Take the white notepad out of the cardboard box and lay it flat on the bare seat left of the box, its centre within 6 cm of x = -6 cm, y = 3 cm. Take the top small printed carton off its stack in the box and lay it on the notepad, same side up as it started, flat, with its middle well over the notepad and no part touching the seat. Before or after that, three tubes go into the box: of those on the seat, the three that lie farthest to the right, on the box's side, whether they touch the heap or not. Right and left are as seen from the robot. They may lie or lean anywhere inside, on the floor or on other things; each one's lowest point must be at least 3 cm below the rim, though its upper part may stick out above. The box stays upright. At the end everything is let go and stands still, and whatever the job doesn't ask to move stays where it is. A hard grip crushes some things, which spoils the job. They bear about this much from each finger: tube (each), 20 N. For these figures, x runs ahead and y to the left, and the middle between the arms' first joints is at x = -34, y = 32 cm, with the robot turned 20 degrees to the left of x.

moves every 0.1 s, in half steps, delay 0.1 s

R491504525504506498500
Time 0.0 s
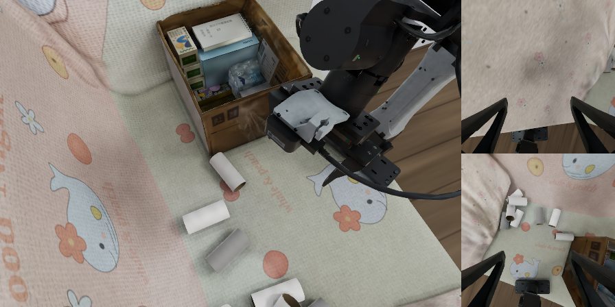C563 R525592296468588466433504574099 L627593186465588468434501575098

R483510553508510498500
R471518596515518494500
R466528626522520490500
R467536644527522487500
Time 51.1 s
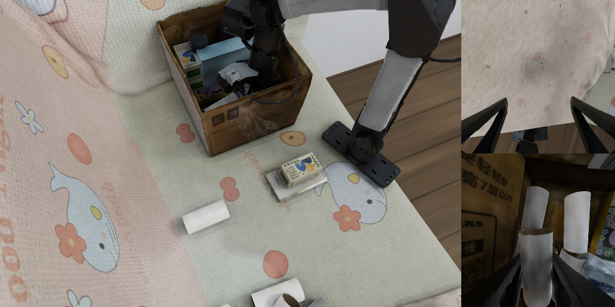C563 R513648360485592463442522579041 L627593186465588468434501575098

hold
hold
hold
R501500502500500500514
R501500502500500500513
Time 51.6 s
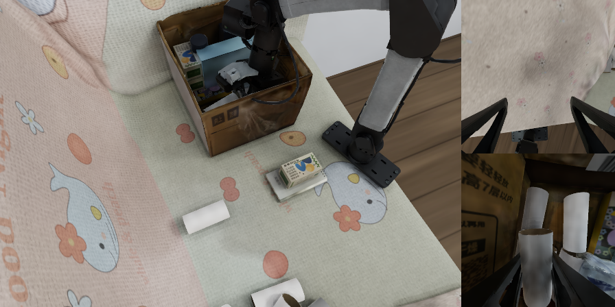C563 R513648360485592464442522579047 L627593186465588468434501575098

R501500502500500500507
hold
hold
hold
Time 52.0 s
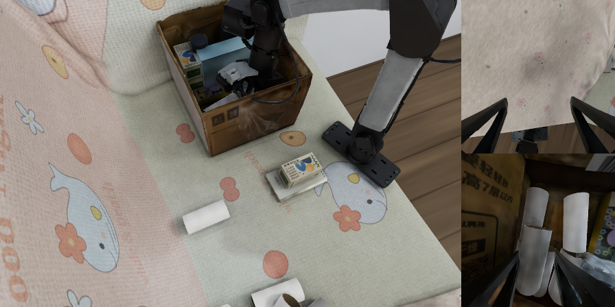C563 R513648360485592464442522579053 L627593186465588468434501575098

R500474500
R500448500503500501500
R501404502515502503500
R506376499529504502500
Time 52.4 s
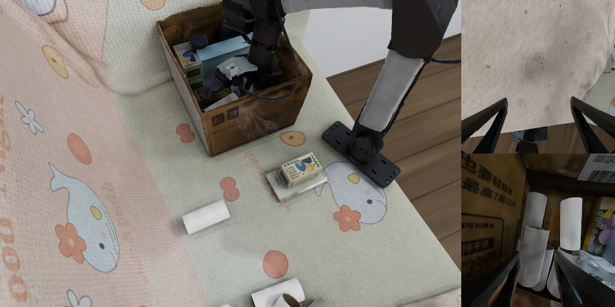C563 R512642361483592465442519579053 L627593186465588468434501575098

R512356498545508503500
R515354494557512500500
R505378468551516497500
R492402448545522494500
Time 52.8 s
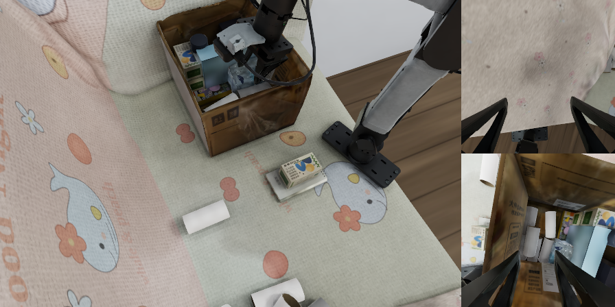C563 R511616359474596488441494580053 L627593186465588468434501575098

R473452414522526490500
R462486398506530490500
R448516389493532488507
R436526383487532489507
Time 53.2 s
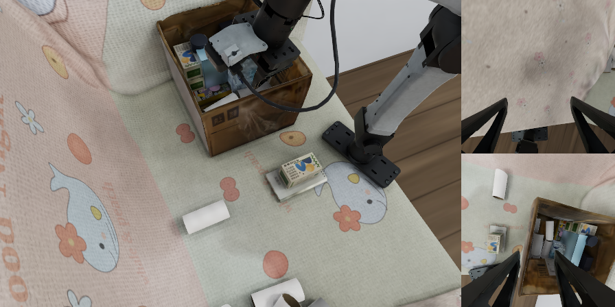C563 R507603340472596498442485580055 L627593186465588468434501575098

R428532377486532492506
R424536373486532496500
R427564383489530497500
R429592391491528496500
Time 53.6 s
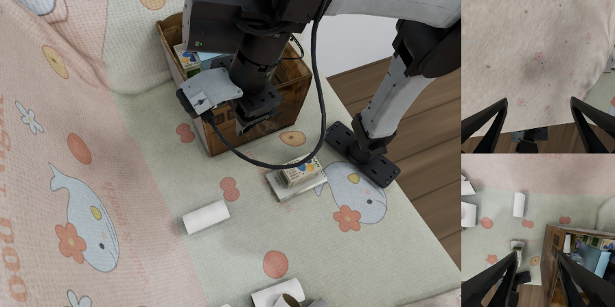C563 R500606319478597492448495585062 L627593186465588468434501575098

R426624406493526499500
R425648413496524500500
R424656421496520502500
R423650422496518505500
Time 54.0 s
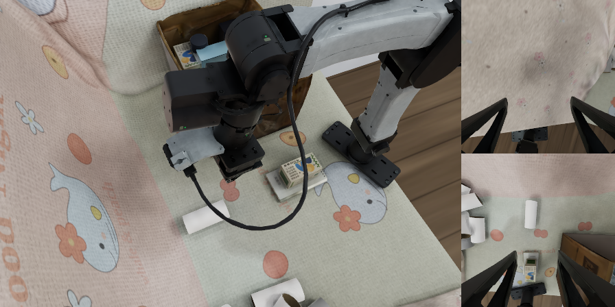C563 R496621304484598490454501589062 L627593186465588468434501575098

R429622437498514508500
R438598450498512508500
R453566469499510510500
R464548481500510509500
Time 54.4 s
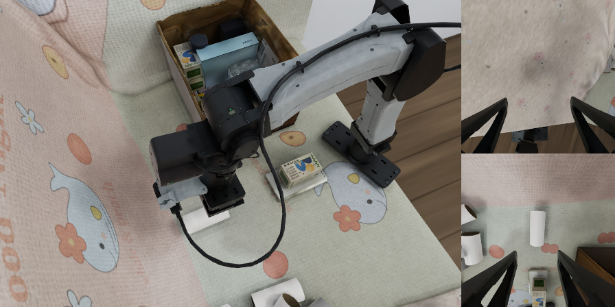C563 R490636295484598489458504591062 L627593186465588468434501575098

R474542489501508506500
R477540492502506504500
R480540493504504503500
R481540494
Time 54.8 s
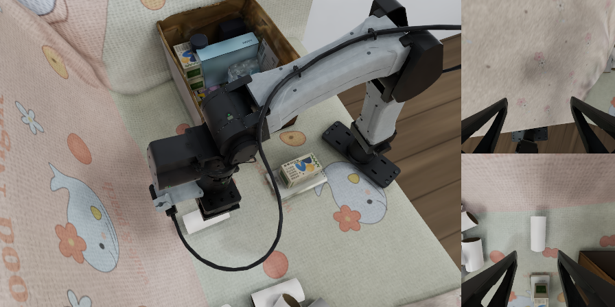C563 R489637295482598488459504591062 L627593186465588468434501575098

R484536495
R486526496
R489508497
R492498498
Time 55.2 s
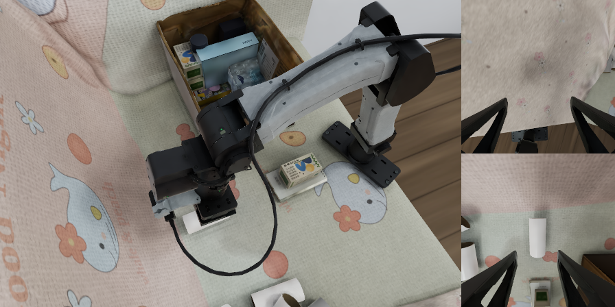C563 R487642294482598490461502592062 L627593186465588468434501575098

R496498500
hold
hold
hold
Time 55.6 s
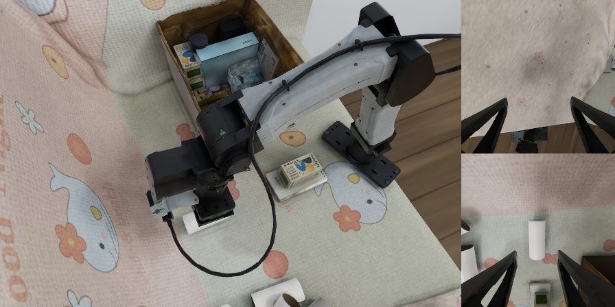C563 R486642294481598490461502592062 L627593186465588468434501575098

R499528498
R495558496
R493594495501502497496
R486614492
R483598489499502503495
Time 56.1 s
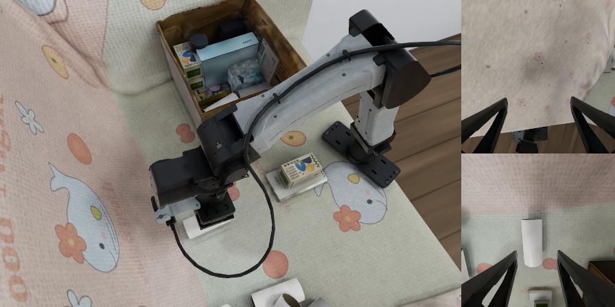C563 R487652294483598491461502592060 L627593186465588468434501575098

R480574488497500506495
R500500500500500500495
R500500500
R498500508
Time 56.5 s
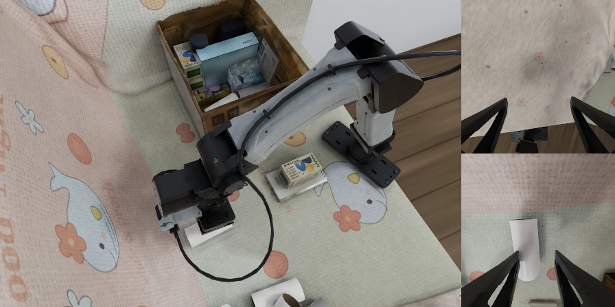C563 R487657292485598489460504592054 L627593186465588468434501575098

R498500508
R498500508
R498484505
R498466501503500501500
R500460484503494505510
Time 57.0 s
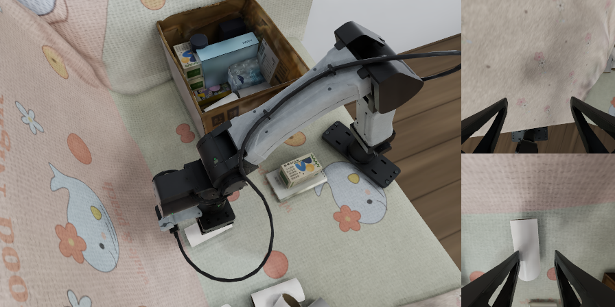C563 R487657292484598489461504592053 L627593186465588468434501575098

R504460466501490506510
R510468469502490504506
R508472482501494502500
R504476498
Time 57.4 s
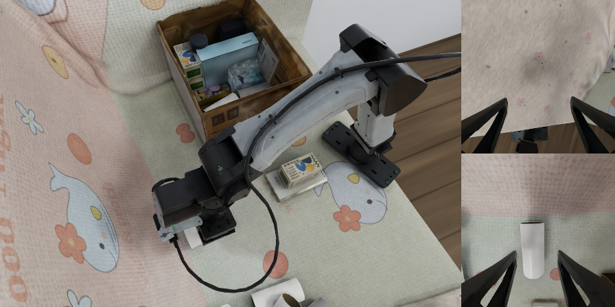C563 R487654288482598490457501590063 L627593186465588468434501575098

R502478504
R502478504
R501476502
R501480502
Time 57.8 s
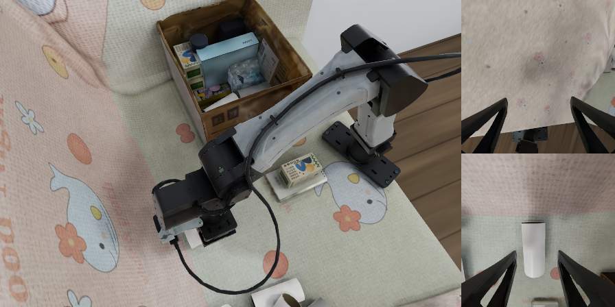C563 R487654288482598490456501590063 L627593186465588468434501575098

R501484502
R502490504
R501490502
R499490498
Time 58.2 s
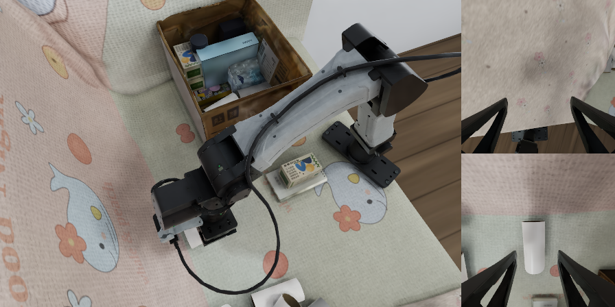C563 R487653288483598491456501590063 L627593186465588468434501575098

R498490496
R498490496
R496490497
R497492499
R499494498
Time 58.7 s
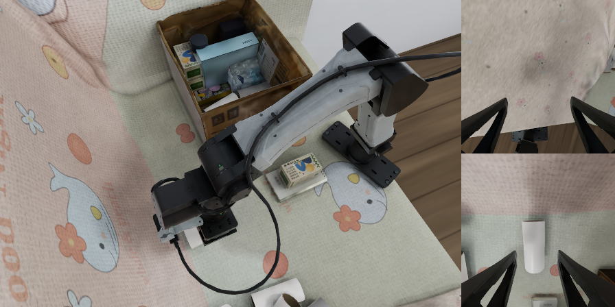C563 R487652288482598491456501590063 L627593186465588468434501575098

R499496498
hold
hold
hold
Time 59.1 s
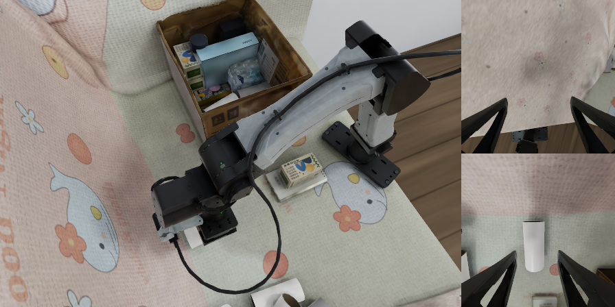C563 R487651288481598490456501590063 L627593186465588468434501575098

R499520494
R498538488497498499500
R498558488499498498495
R496580489499498498495
R500590491500498496495
R500592491501498493495
R501580490501498493495
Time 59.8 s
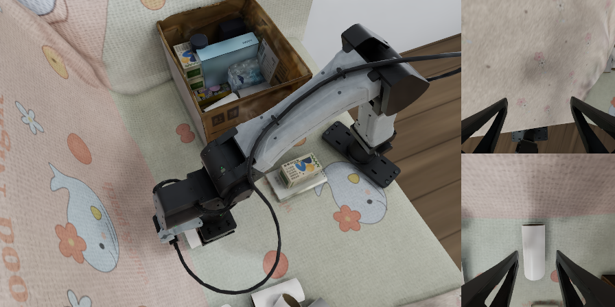C563 R486655287480597489456501590057 L627593186465588468434501575098

R505566493501498493495
R508556493501498493495
R509552495501498493495
R511552496502498492495
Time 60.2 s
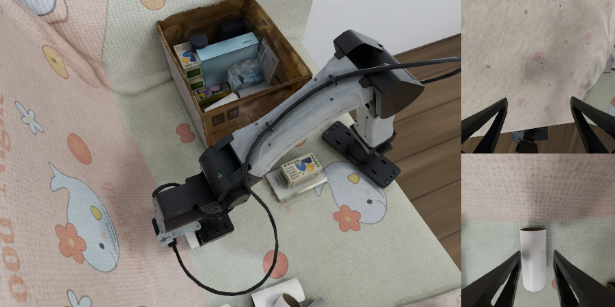C563 R485657287479597489456501590049 L627593186465588468434501575098

R511552496502498492495
R512548498502498492495
R509534500503500494495
R503514501502500499495
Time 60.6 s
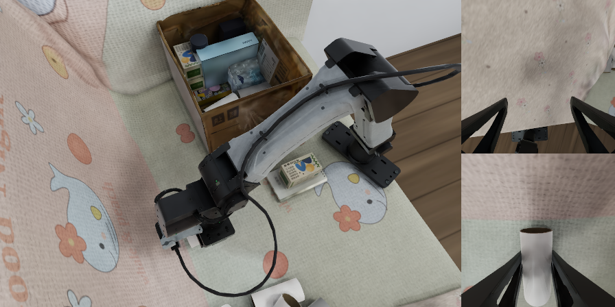C563 R486663286482598489456502590042 L627593186465588468434501575098

hold
hold
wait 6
R503472501498500501495
R506444503498500501509
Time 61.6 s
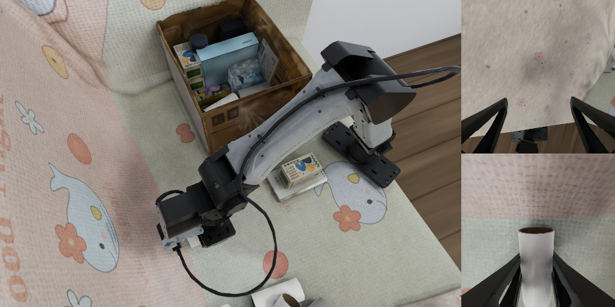C563 R487664286483598490456502590040 L627593186465588468434501575098

R511404512
R516364521499498503500
R516320537499496507500
R517300557500496509500
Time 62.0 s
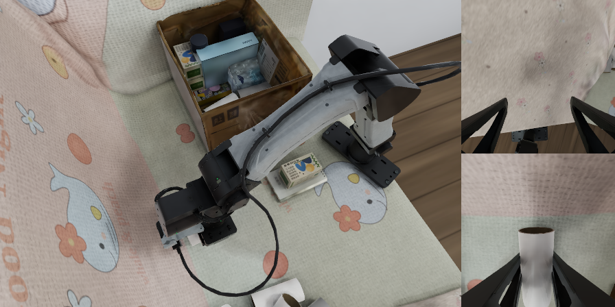C563 R487657287482598490455501589041 L627593186465588468434501575098

R527302574502494508500
R534314591506494503500
R542326602510492501500
R552332606511492499500
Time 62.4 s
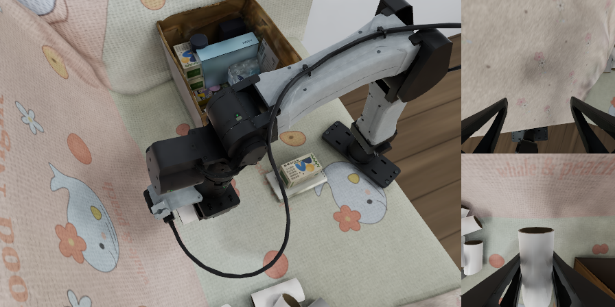C563 R486630293474596487453499588041 L627593186465588468434501575098

R565356626512492498500
R575374646514492497500
R586414665517494493500
R591438669518494492500
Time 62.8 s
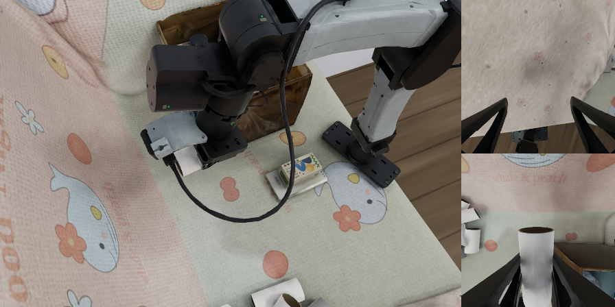C563 R488611310471595491453494588041 L627593186465588468434501575098

R591460667520492491500
R594478663518490488500
R590486660520490487500
R586488656518488488500
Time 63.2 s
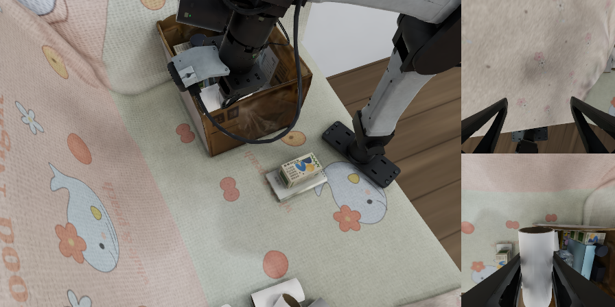C563 R497607338472596500454487588041 L627593186465588468434501575098

R584502645515486490500
R584514636509486491500
R569558592493484492500
R542590552479482500500
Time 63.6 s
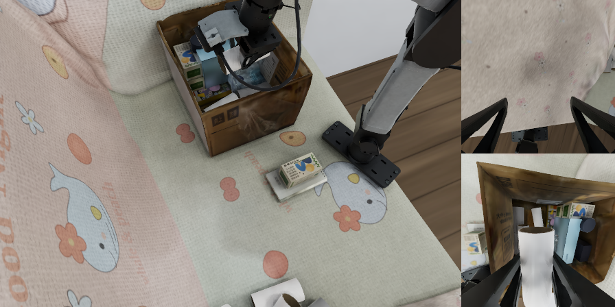C563 R507612364480598506455485588041 L627593186465588468434501575098

R518614513469480506500
R500616496466482512500
R488598495473488517500
R483588498481492515500
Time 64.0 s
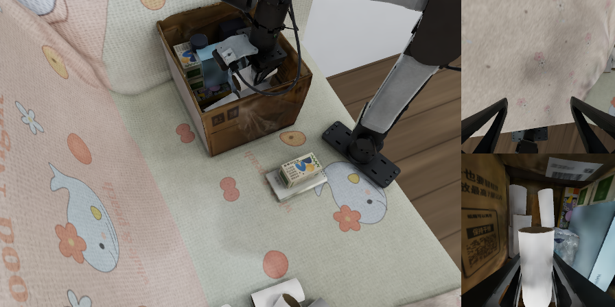C563 R513634367485598491449500586041 L627593186465588468434501575098

R482568501489494513500
R485554501492496511500
R490526503494498510500
R495506503495498507500
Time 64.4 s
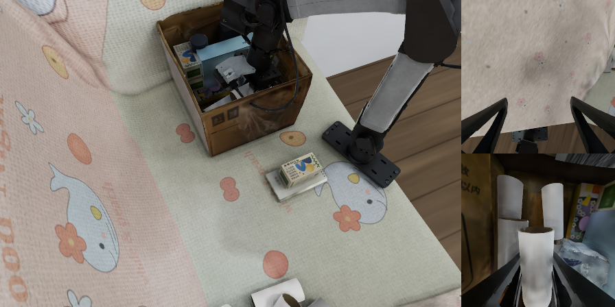C563 R511647367482597486447502585041 L627593186465588468434501575098

R500496500493500504500
R506494499492500502500
R508496498491500500500
R510496497492500498500
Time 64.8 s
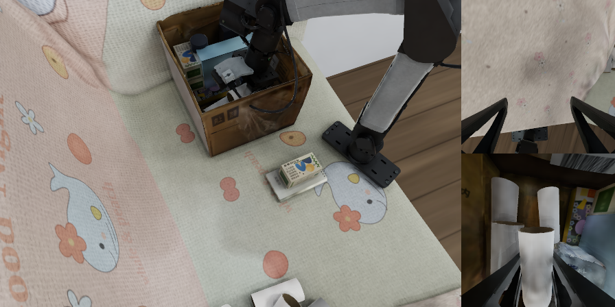C563 R510647368479597487446500584041 L627593186465588468434501575098

R511496496492500498500
R509496495
R507494496
R506496494
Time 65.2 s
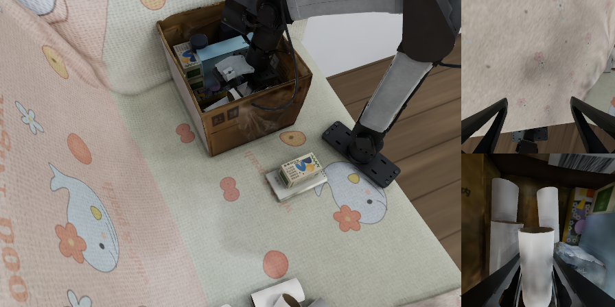C563 R510647368478596485446501584041 L627593186465588468434501575098

R504496495
R504496498
R500496500
R498496501
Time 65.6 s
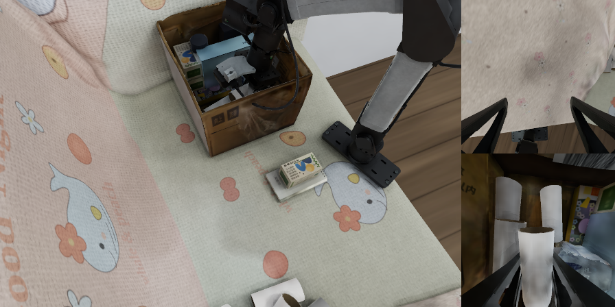C563 R511648367479596483446503584041 L627593186465588468434501575098

R498496501
R496496502
R496498502
R496498502
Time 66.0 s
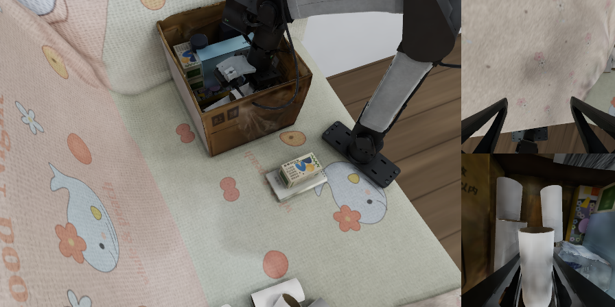C563 R511647367479596483446503584041 L627593186465588468434501575098

hold
hold
R498500501503500501514
R498500501503500501513
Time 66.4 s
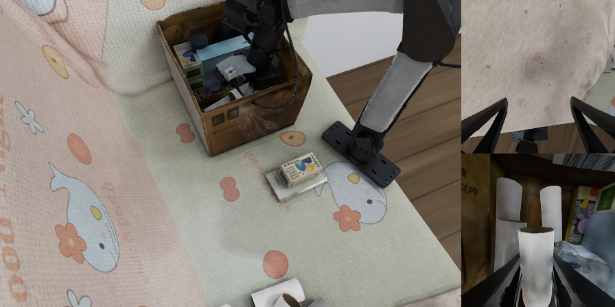C563 R511647367479596483446503584044 L627593186465588468434501575098

R499500503503500501507
hold
hold
hold
